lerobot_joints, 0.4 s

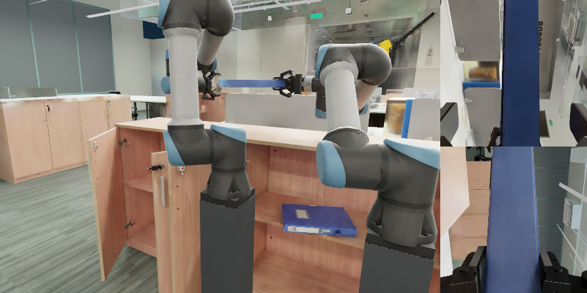R joints -162 -39 66 -207 -22 -90, 621 334 663, 7 100 0, 0 0 100, 36. L joints -135 -84 104 -20 -205 90, 428 552 659, 94 -34 0, 0 1 100, 85. Camera -803 -215 678, 83 51 -22, 53 -85 0
{"right_j1.pos": -162.2, "right_j2.pos": -39.1, "right_j3.pos": 66.0, "right_j4.pos": -207.3, "right_j5.pos": -22.2, "right_j6.pos": -89.7, "right_grip.pos": 42, "left_j1.pos": -135.3, "left_j2.pos": -84.3, "left_j3.pos": 104.4, "left_j4.pos": -20.3, "left_j5.pos": -205.3, "left_j6.pos": 89.7, "left_grip.pos": 100}

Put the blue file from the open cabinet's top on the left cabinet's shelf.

{"right_j1.pos": -162.2, "right_j2.pos": -39.1, "right_j3.pos": 66.0, "right_j4.pos": -207.3, "right_j5.pos": -22.2, "right_j6.pos": -89.7, "right_grip.pos": 0, "left_j1.pos": -140.3, "left_j2.pos": -82.5, "left_j3.pos": 101.6, "left_j4.pos": -19.2, "left_j5.pos": -210.2, "left_j6.pos": 89.7, "left_grip.pos": 100}
